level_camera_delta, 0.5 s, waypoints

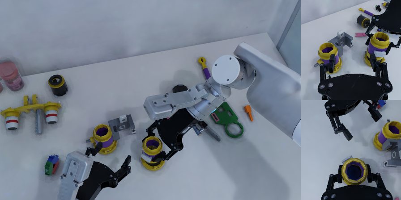R 8 675 301, -63 71 -32, -46 -1 89, 46. L -87 653 271, 44 25 86, 89 -3 -45, 68. Camera 744, 0 84 54, 100 0 0

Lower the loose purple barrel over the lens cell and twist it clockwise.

R500500500500500500455 L578552474488472506501
